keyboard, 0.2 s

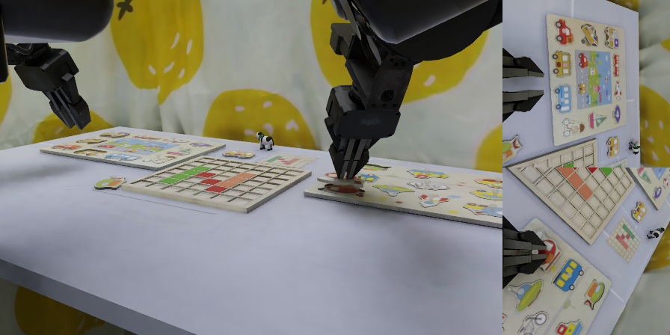R 136 174 676, -9 87 49, 99 2 16, 7. L -304 131 838, 26 87 43, 85 0 -52, 20. Camera 218, 0 25 97, 100 0 0

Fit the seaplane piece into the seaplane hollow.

R> d1 f5 x7 L> z2
